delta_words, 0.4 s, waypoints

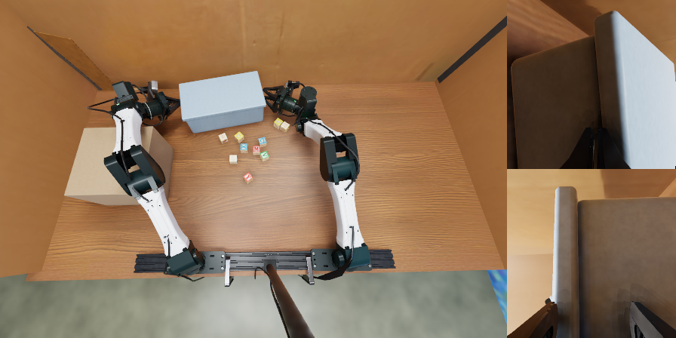R 38 687 570, -88 3 48, 1 100 -4, 44. L -313 673 526, 67 45 60, 55 -84 1, 2. Camera 788, -2 94 33, 100 2 0

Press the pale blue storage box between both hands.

R left 22 up 22 near 4 tipaway 1 ccw 2 tipleft 1 close 1 L right 5 down 6 near 2 tipright 1 open 1
